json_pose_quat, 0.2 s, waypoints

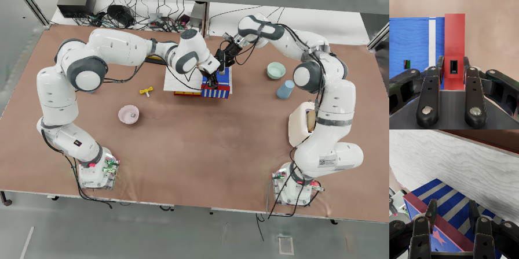R 570 -86 162, -39 58 -72, 5 -77 -64, 40. L 400 -78 223, -2 -41 -91, -100 -2 3, 24. Camera -292 -4 1190, 40 2 -92, 8 -100 2
{"right": {"position": [0.570, -0.086, 0.162], "rotation": [0.329, -0.923, -0.088, 0.179], "gripper": 0.040}, "left": {"position": [0.400, -0.078, 0.223], "rotation": [0.157, 0.700, -0.683, 0.138], "gripper": 0.024}}

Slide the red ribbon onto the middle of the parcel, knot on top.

{"right": {"position": [0.572, -0.086, 0.163], "rotation": [0.330, -0.923, -0.089, 0.177]}, "left": {"position": [0.405, -0.080, 0.223], "rotation": [0.155, 0.699, -0.684, 0.139], "gripper": 0.000}}
